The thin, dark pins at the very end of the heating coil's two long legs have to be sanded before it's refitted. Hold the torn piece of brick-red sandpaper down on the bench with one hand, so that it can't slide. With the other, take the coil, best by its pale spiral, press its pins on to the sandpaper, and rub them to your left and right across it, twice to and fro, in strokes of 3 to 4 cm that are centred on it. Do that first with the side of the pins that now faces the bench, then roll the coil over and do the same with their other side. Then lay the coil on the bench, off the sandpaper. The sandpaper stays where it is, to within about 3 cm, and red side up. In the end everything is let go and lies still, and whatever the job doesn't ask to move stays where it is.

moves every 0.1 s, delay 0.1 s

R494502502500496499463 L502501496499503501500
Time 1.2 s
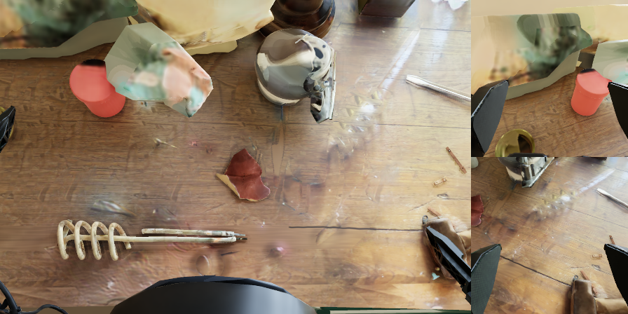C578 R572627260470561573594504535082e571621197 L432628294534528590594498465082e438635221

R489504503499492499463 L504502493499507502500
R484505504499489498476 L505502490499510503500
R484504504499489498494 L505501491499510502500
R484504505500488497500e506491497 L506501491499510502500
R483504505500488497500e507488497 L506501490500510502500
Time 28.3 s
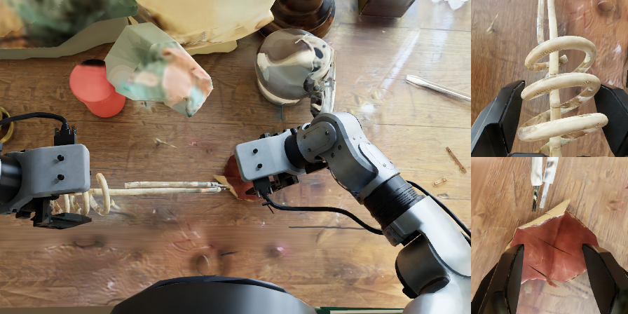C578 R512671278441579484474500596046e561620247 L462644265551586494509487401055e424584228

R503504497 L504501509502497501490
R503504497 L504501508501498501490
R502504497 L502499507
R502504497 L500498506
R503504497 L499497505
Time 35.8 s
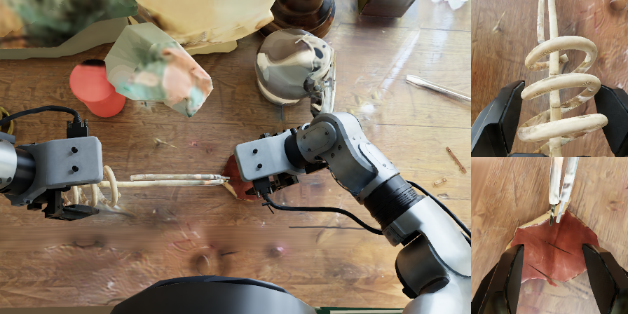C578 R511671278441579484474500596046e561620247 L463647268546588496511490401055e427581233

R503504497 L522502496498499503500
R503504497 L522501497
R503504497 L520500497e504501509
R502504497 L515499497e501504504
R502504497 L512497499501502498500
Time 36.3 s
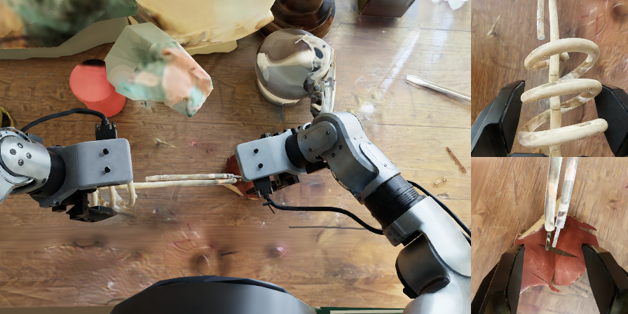C578 R512671278441579484474500596045e561620247 L468648268541591496515488402055e429580237

R501504496 L504495500502503498500
R501504496 L497498499500503498500
R501504496 L487498500
R501504496 L478500499
R501504496 L475502501
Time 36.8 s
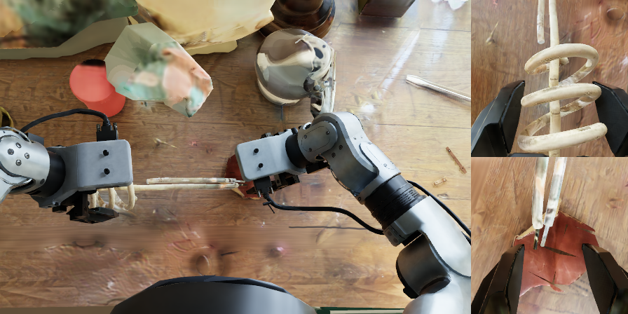C578 R512671278442580484474500597045e561620247 L466647268544590495512488401055e428581235

R501504496 L479502501
R501504496 L488501501
R501504496 L493501500
R501504496 L503501499500500502500
R501504496 L509502498500500503500
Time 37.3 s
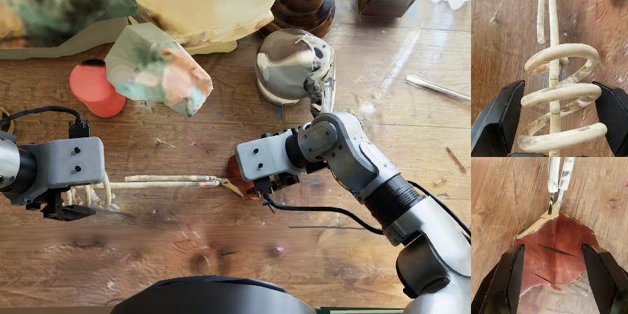C578 R512671278442580484474500597045e561620247 L461647268543590495511489401055e427582233

R501504497 L517502498499500503500
R501504497 L524501498499500502500
R501504496 L523500498e506500512
R501504496 L520500499e504502509
R501504497 L511498500
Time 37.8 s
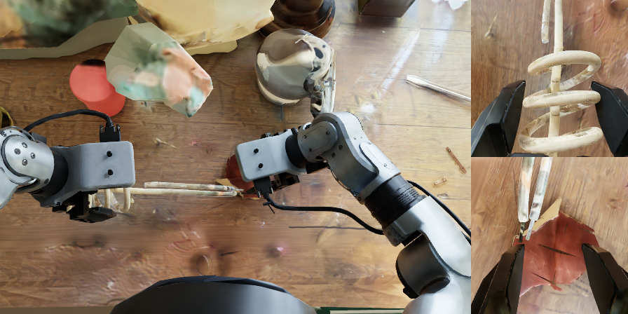C578 R512671278442580484474500597045e561620247 L469648266540591493511487401054e429581237

R501504497 L506496503502499501500
R501504496 L497499502
R501504496 L490500502
R501504496 L485500503
R501504496 L484500503
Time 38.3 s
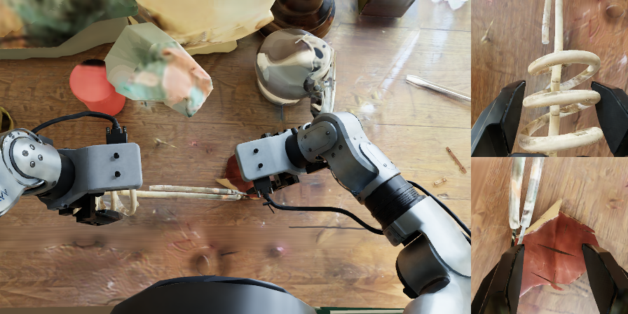C578 R512671278442580484474500597045e561620247 L468647267540592495512489401054e429582237

R501504497 L486501501
R501504497 L488502501
R501504496 L491502501
R501504496 L492501500
R502504497 L491501499
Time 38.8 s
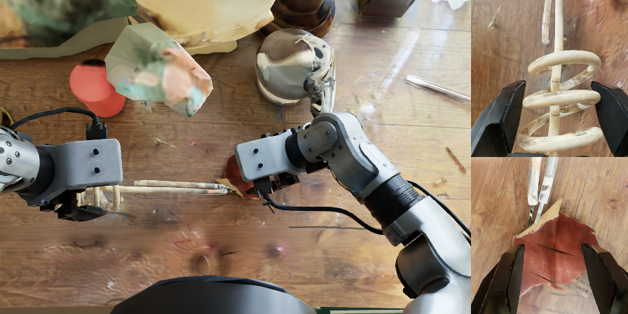C578 R512671278442580484474500597045e561620247 L464647268540592495512489401054e427582234

R502504497 L490501500
R501504497 L492501501
R501504496 L495501500
R502504497 L497502499
R501504497 L498502499
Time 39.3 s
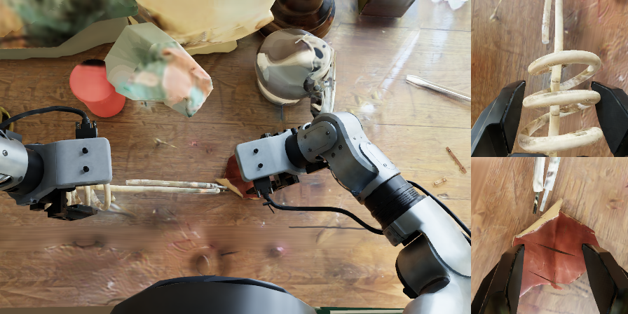C578 R512671278441580484474500597045e561620247 L461647268540592495512489401054e426583233

R502504497 L499502499
R502504497 L499502499
R502504496
R502504497
R502504497
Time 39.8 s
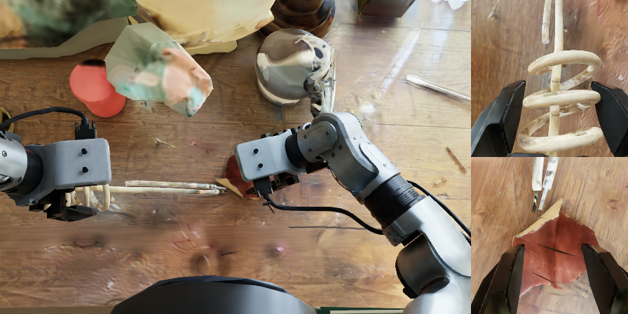C578 R512671278441579484474500596045e561620247 L461647268539592494512489401054e426583233

R502504497
R502504497
R502504497
R502504497
R502504497
R502504497
R502504497
R502504497
R502504497
R502504497
R502504497
R502504497
R502504497
R502504497
R502504497
R502504497
R502504497
R502504497
R502504497
R502504497
R502504497
R502504497
R502504497
R502504497
R502504497
R502504497
R502504497
R502504497
R502504497
R502504497
R502504497
R502504497
R502504497
R502504497
R502504497
R502504497
R502504497
R502504497
R502504497
R502504497
R502504497
R502504497
R502504497
R502504497
R502504497
R502504497
R502504497
R502504497
R502504497
R502504497
R502504497
R502504497
R502504497
R502504497
R502504497
R502504497
R502504497
R502504497
R502504497
R502504497
R502504497
R502504497
R502504497
R502504497
R502504497
R502504497
R502504497
R502504497
R502504497
R502504497
R502504497
R502504497
R502504497
R502504497
R502504497
R502504497
R502504497
R502504497
R502504497
R502504497
R502504497
R502504497
R502504497
R502504497
R502504497
R502504497
R502504497
R502504497
R502504497
R502504497
R502504497
R502504497
R502504497
R502504497
R502504497
R502504497
R502504497
R502504497
R502504497
R502504497
R502504497
R502504497
R502504497
R502504497
R502504497
R502504497
R502503497
R502503497
R502504497
R502504497
R502504497
R502504497
R502504497
R502504497
R502504497
R502504497
R502503497
R502504497
R502504497
R502504497
R502504497
R502504497
R502504497
R502504497
R502503497
R502503497
R502504497
R502504498
R502504497
R502504498
